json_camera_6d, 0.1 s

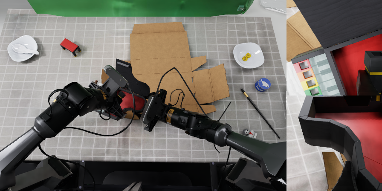R -13 31 744, -76 -23 61, 38 -91 13, 55. L -86 15 706, 29 4 96, 70 67 -24, 13. Camera 856, -2 -34 -94
{"right": {"position": [-0.013, 0.031, 0.744], "rotation": [-0.525, -0.330, -0.785, 0.383, -0.915, 0.129], "gripper": 0.055}, "left": {"position": [-0.086, 0.015, 0.706], "rotation": [0.648, -0.743, -0.168, 0.705, 0.668, -0.239], "gripper": 0.013}}

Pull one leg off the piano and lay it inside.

{"right": {"position": [-0.013, 0.032, 0.744], "rotation": [-0.525, -0.331, -0.784, 0.383, -0.915, 0.129], "gripper": 0.040}, "left": {"position": [-0.084, 0.017, 0.712], "rotation": [0.649, -0.742, -0.167, 0.702, 0.669, -0.245], "gripper": 0.000}}
